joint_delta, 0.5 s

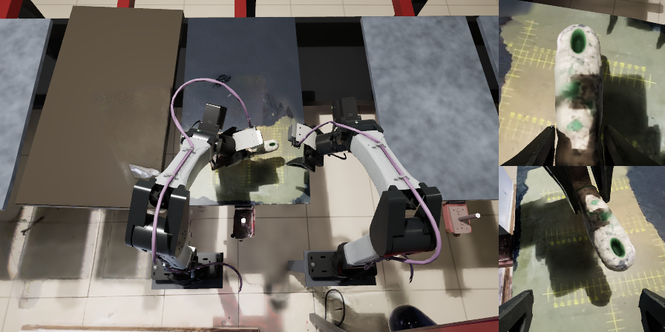R joints 4 96 65 -48 -47 -72, 316 -83 146, 8 74 -67, 99 -14 -4, 72. L joints -14 99 61 -29 35 56, 337 42 106, 17 -64 -75, -97 -22 -3, 35. Camera 5 59 940, 32 -2 -95, -2 -100 2

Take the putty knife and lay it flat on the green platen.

R511531527460452408499 L519518529375576666481
